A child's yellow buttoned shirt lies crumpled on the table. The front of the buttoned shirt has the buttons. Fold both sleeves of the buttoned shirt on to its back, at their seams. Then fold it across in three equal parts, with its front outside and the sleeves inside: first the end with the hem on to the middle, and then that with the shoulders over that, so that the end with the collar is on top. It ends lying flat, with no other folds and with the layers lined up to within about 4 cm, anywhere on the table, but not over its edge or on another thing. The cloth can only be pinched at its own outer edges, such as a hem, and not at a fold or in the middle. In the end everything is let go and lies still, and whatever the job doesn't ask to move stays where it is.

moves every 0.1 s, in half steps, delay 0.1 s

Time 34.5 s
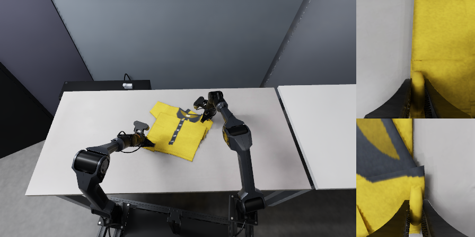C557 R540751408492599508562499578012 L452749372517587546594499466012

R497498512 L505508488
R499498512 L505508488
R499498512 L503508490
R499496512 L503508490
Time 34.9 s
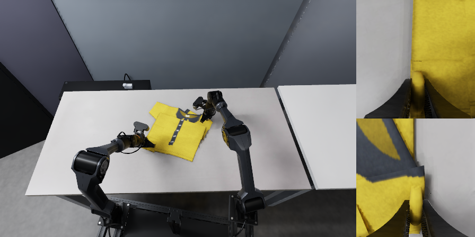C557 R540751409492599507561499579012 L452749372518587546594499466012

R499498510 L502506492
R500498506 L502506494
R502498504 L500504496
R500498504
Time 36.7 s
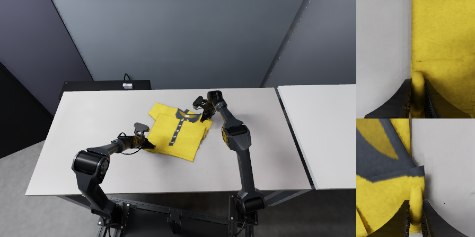C557 R540751409492599508560498580014 L452750370518587545594499466012

R500500500500502500516
hold
hold
hold
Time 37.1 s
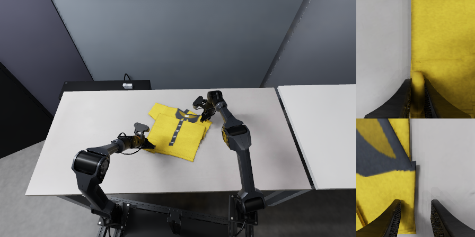C557 R540751410492599509561498580033 L452750370518587545594499466012

hold
R498468492504506500517
R497438484508514500517
R485418453506534500508
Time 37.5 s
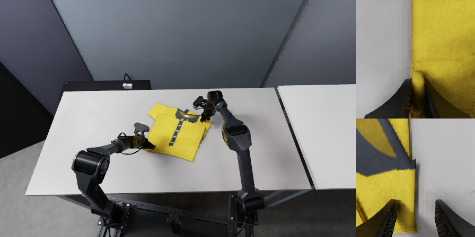C557 R540750409492599509563498578046 L452750370518587545594499466012

R472410426506550498500
R463432404504562496500
R460452394506566494500
R464472396510566493500
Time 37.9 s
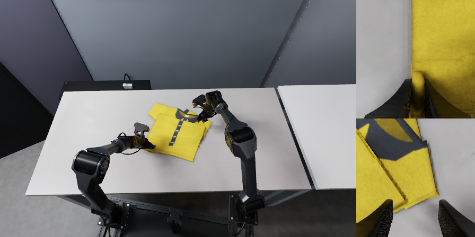C557 R537737399496599513579495561050 L452750370518587545594499466012

R467480400515564491500
R469486406520558493500
R471490410524556495500
R473496414526550497500
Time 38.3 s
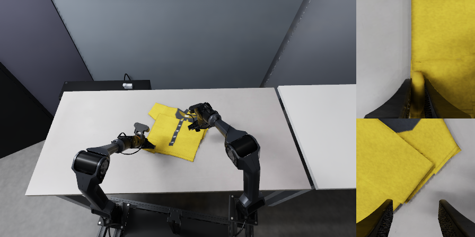C557 R530734380510598520596486524050 L452750370518587545594499466012

R472498416528548500500
R472504418530542504500
R472508418532540508500
R474516426531536512500
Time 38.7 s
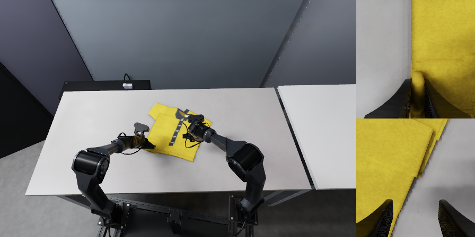C557 R526734365517593531598483494050 L452750370518587545594499466012

R474522432531532516500
R479538443529530518500
R485554451525530517500
R492538470517518511500
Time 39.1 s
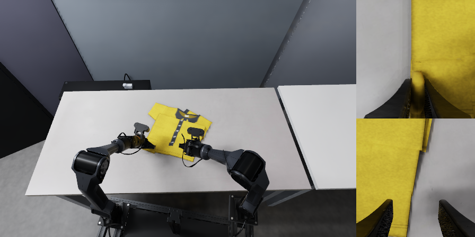C557 R522739354517588543596494474050 L452750370518587545594499466012

R497520486510508505500
R504506494
R506504496
R506506494
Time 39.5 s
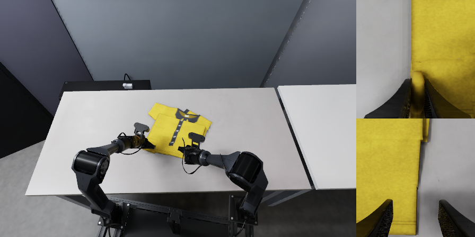C557 R520742352515586548594502467050 L452750370518587545594499466012

R506504496
R504504496
R502502498
hold
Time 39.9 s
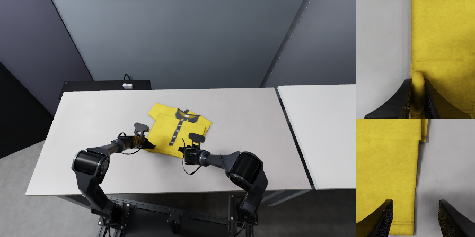C557 R521743352516586548595500468050 L452750370518587545594499466012

hold
hold
R500504502498502498484
R496508506498502498484
R493510510498504498492
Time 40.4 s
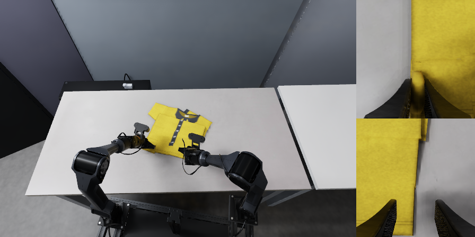C557 R521744351517586548595499468038 L452750370518587545594499466012

R489508511
R491502510
R494504506
R496508504
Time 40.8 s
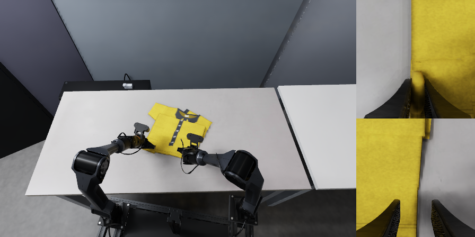C557 R520746352518586547595498468034 L452750370518587545594499466012

R496510504
R496512504
R494514504
R494516504
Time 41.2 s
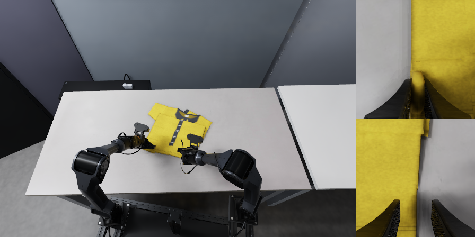C557 R520748353519586547594497467034 L452750370518587545594499466012

R496518502
R496518502
R496516502
R496516500498502502500
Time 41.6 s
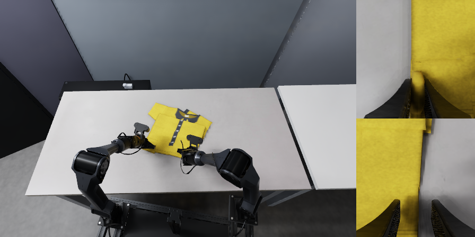C557 R520750353519586547594497467034 L452750370518587545594499466012

R496518500
R496518500
R496518502
R496518502
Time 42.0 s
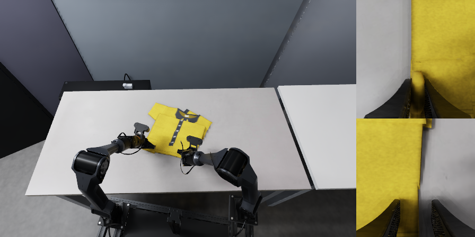C557 R520753353520586546594497466034 L452750370518587545594499466012

R500500500500500500500
R500500500
hold
hold
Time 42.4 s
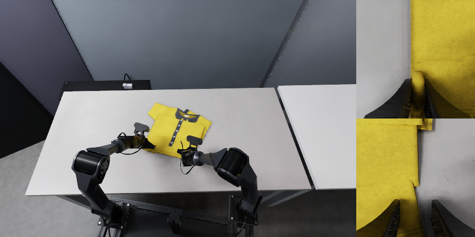C557 R520753353520586547594497466034 L452750370518587545594499466012

R498502498500500502466
R498502498500500500466
R500502498500502500482
R498502500500500502489
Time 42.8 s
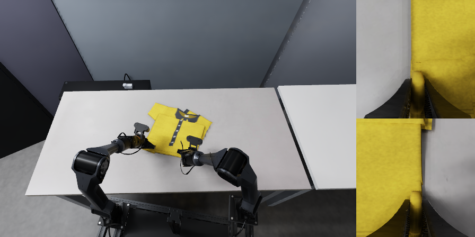C557 R520753353520586547594497466012 L452750370518587545594499466012

R498502500500500502489
R498502500500500502489
hold
hold
hold
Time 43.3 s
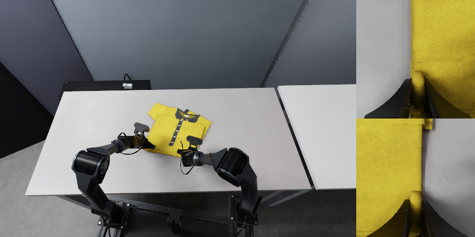C557 R520753353520586547594497466012 L452750370518587545594499466012

hold
hold
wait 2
R508468492498494498490 L505468482498494498490
R515434485498488498490 L510436462496486494490
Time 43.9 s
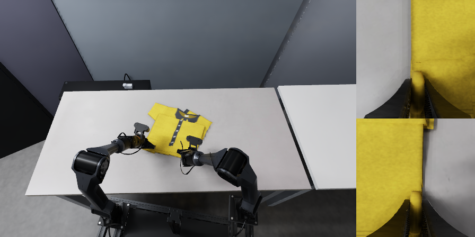C557 R520753353519586547594498467012 L452750370518587545594499466012

R519402479498484498490 L515408445496482494490
R523382479500484498490 L513396439496482498490
R529374478502482496490 L512392435498480502490
R529372476502482496490 L509386436500480506490
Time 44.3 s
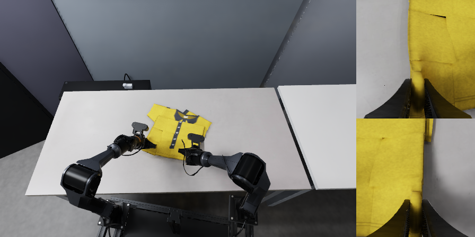C557 R521739350513587548597499476012 L455736362516587546597495475012

R529370476502482496490 L509378442504478508490
R525366477500482496490 L507374446503478510490
R519362479502482500490 L505372448506478506490
R519360479504484502490 L503370450506478504490
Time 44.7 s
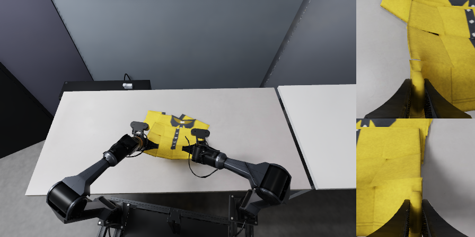C557 R524719347509586550599498487012 L458717353508588548599499485012

R521360477507484512490 L503370452508480494490
R521360477509486519490 L500368454509482486490
R519366477511486527490 L498374456509486474490
R517372477510486533490 L498380460512488467490
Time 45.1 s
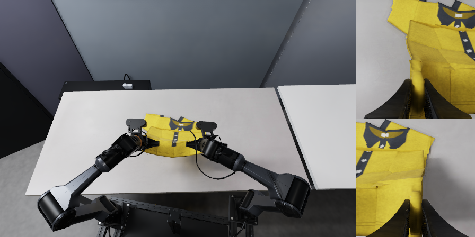C557 R526698344497584554600506496012 L460696346507585552600495495012

R515382475510488535490 L500390462512492461490
R513388475510488535490 L504396462510494456490
R511388473512490535490 L504396464510496454490
R512386471512490537490 L502392464512498455490
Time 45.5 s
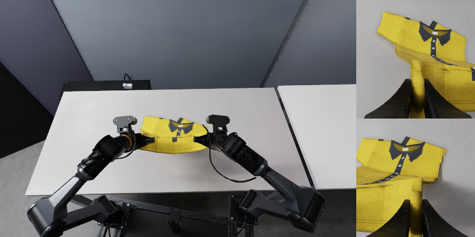C557 R528680341479579557597525502012 L460679340522579558597475497012

R512378467516490539490 L500386464514500455490
R512374465518490541490 L500380464516502455490
R510368460520492541490 L498374462518502457490
R510364456522492541490 L500370462520504459490
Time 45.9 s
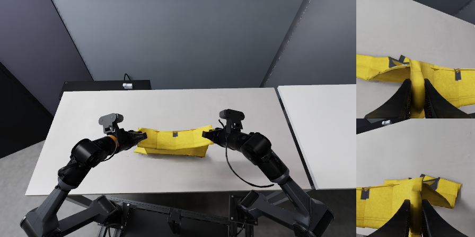C557 R529665338462570561590542507012 L461663336538568562589454496012

R509358452526492539490 L498364462522506461490
R509356450528492538490 L496362460522506461490
R506398462521494525490 L496404470515504473490
R508442472513496513490 L495448480509502486490
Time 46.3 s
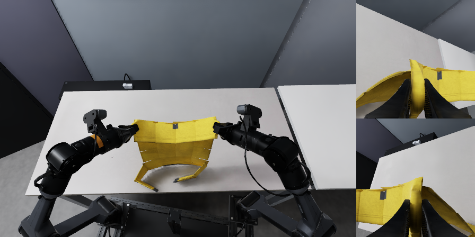C557 R530642332446550567577561516012 L462640330555548568574434487012

R507474482508496504490 L495480490504500496490
R507482486506498502490 L496490494
R505482484506498502490 L494490496
R505482484506498502490 L494490496
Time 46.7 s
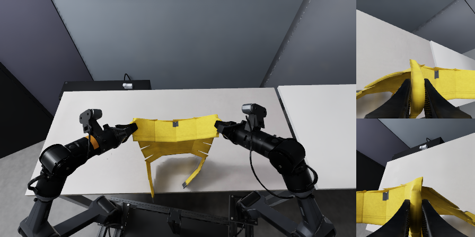C557 R530639331444547568575563518012 L462637329557546568572432485012

R507484488 L494490498
R506488494 L494492498
R504494498 L496496498
hold
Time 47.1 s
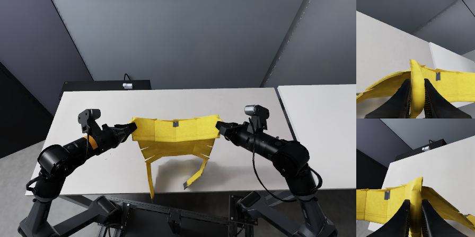C557 R530637330443545569574564520012 L462636328557545569572432485012

hold
hold
hold
hold
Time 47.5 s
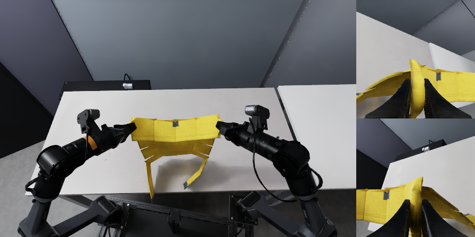C557 R530637330443545569574564520012 L461636328557544569572432485012

hold
hold
hold
hold
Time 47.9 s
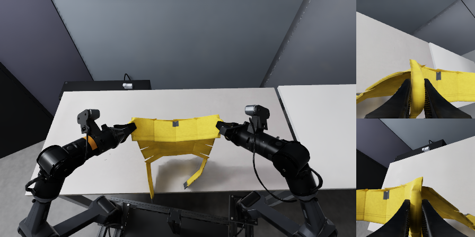C557 R530637330443545569574564520012 L461636328557544569572432485012

hold
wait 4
R500532504494500492490 L500530504497500510490
R498562508489502483490 L500560508495498520490
R498562508489502483490 L500558508495498520490
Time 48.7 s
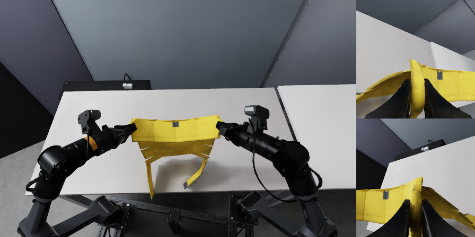C557 R530638330444546568576562520012 L462638328556546569573434485012

R498558530493508478490 L498552530497492524490
R499554548498510472490 L497546548500490528490
R498546566502512466490 L498540566502488532490
R494544582502512462490 L502538580504488536490
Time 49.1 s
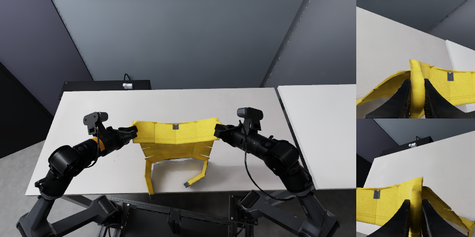C557 R531645333452553570583552517012 L460646332547553571582444488012

R491534588502510464490 L503530588504490538490
R493522588504510466490 L501518590506492536490
R493518586506510466490 L497512590506492534490
R497520588506510466490 L497514590506492532490
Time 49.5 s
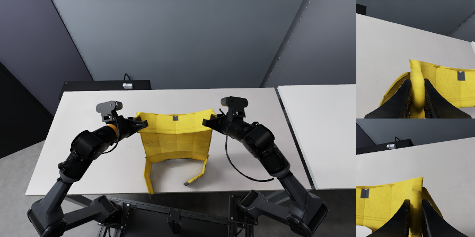C557 R529651347468561572593534513012 L462651346532560573592461492012

R499520588506510468490 L495514588506490532490
R499522588504512470490 L497516588504490530490
R499526588504512470490 L497522590502490530490
R499530588502512470490 L495526592502490530490
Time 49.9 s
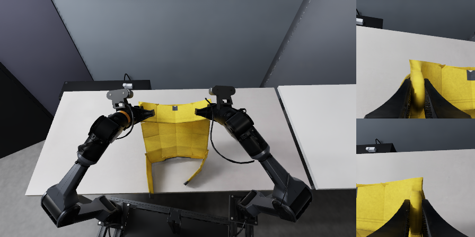C557 R528654361482563576598517509012 L462654359518563576597478496012

R499534588501510474490 L495530590502490530490
R502534580501510478490 L494530582500490528490
R502530566503508484490 L494524568501492522490
R501526554505504490490 L495522556501494516490
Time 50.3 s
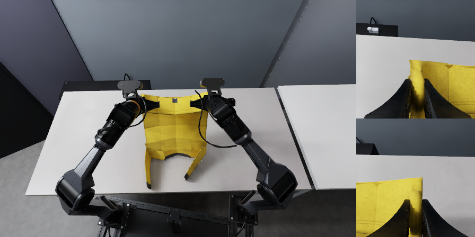C557 R528659374495565576600502504012 L462659373504564577600493501012

R500522546504502494490 L496522546501496512490
R500520540 L496520540502496508490
R500522534 L496516536502498506490
R500520530500502496490 L496514530502498506490
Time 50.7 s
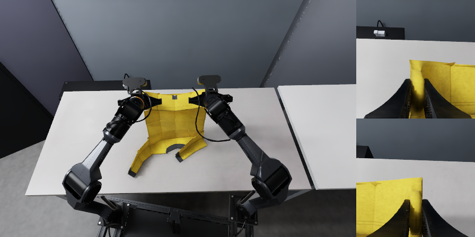C557 R527662381498563578600499503012 L461663379498564577600499503012

R501520526 L497512526502498506490
R501518524 L497510524502498506490
R501514524 L495510524
R501514524 L495510524
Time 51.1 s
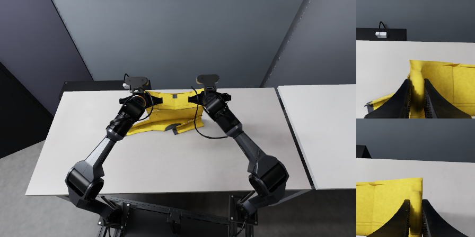C557 R527665384499564577600498503012 L461665382496564577600501504012

R501512520 L497508522
R499508514 L497504516
R499506510 L497502512
R500504508 L497502510
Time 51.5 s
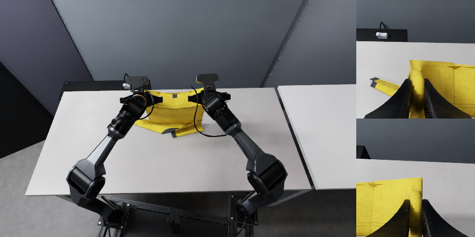C557 R527666386500563577600498502012 L461666384496564577600502504012

R500504508 L497502510
R500504508 L498502508
R500504506 L498502506
R502502504 L498500504
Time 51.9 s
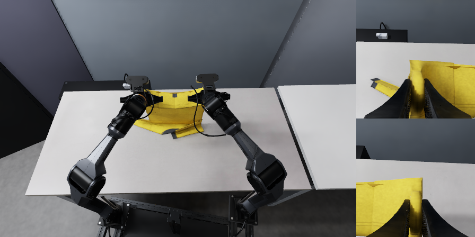C557 R527666386500563577600497503012 L461666384496564577600502504012

hold
hold
hold
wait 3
R485496473499508510490 L486494501496510502490
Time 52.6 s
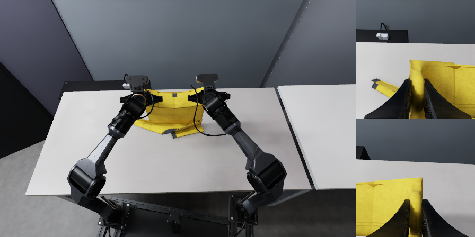C557 R527666387500563577600498502012 L461666385495563577600502504012

R471490448497514520490 L472490500492522502490
R471490442495516522490 L472490498492524500490
R470488430494516528490 L476486495492528498490
R468486424496518534490 L476480493494530496490
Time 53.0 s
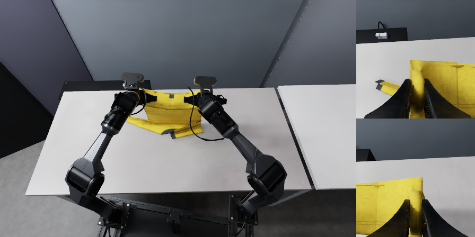C557 R522665381498564577600507496012 L456666386500567574600505495012

R479488443497514526490 L484480491496524496490
R477492443498512528490 L485480487496524498490
R473496438498512532490 L483482487496524500490
R464496428498514538490 L477484483496528502490
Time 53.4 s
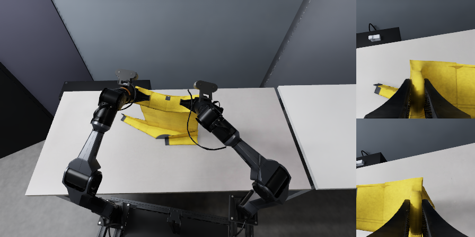C557 R517663372493563577596524489012 L451664387510569572598505482012

R458494424500516542490 L477486483496528506490
R456494426502516542490 L477488479497526510490
R458498426502516544490 L477488477501526512490
R456500428502514542490 L475492475503524518490
